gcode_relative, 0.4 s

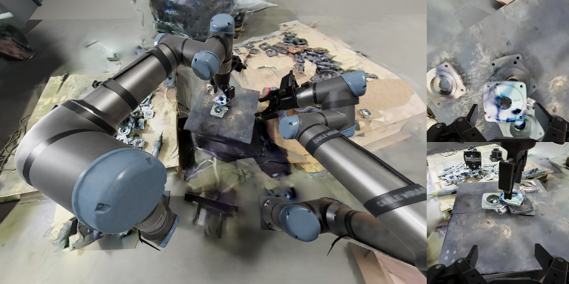R 477 -199 88, 23 70 -67, 95 -31 0, 87. L 571 -27 55, 2 -2 -100, -69 -73 0, 88. Camera 96 -23 567, 38 5 -93, 5 -100 -3

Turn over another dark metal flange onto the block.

T1 G91 G1 X0.0 Y0.0 Z0.0 A0.0 B0.0 C0.0 S87.6
T2 G91 G1 X-0.3 Y-0.3 Z-11.0
